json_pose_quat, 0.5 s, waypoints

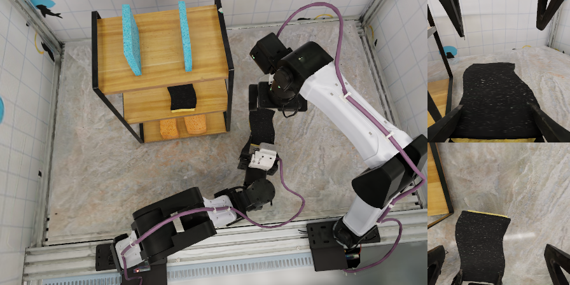R 343 -122 193, 16 -2 -99, -10 -99 0, 95. L 272 -91 126, 95 -29 -8, -30 -95 -3, 56. Camera 28 58 873, 32 -2 -95, -9 -100 -1
{"right": {"position": [0.343, -0.122, 0.193], "rotation": [0.004, 0.996, -0.051, 0.079], "gripper": 0.095}, "left": {"position": [0.272, -0.091, 0.126], "rotation": [0.089, 0.726, -0.122, 0.671], "gripper": 0.056}}

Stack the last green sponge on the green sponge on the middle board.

{"right": {"position": [0.306, -0.156, 0.218], "rotation": [0.002, 0.996, -0.051, 0.077], "gripper": 0.096}, "left": {"position": [0.214, -0.003, 0.194], "rotation": [0.050, 0.711, -0.082, 0.696], "gripper": 0.049}}
